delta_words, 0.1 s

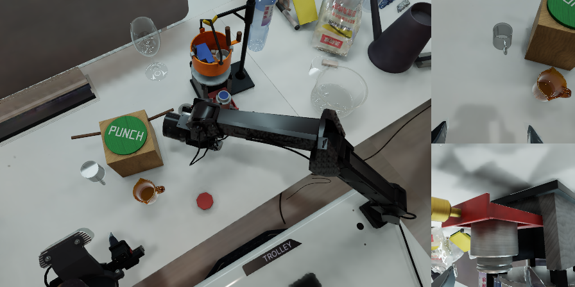R 20 681 389, 25 59 77, -95 -1 31, 46. L -226 565 11, -40 64 66, 86 0 51, 59. Camera 771, 0 93 37, 100 -1 0

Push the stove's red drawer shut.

R right 8 up 11 near 12 tipaway 1 cw 7 tipleft 16 close 46 L up 1 tipaway 0 open 1
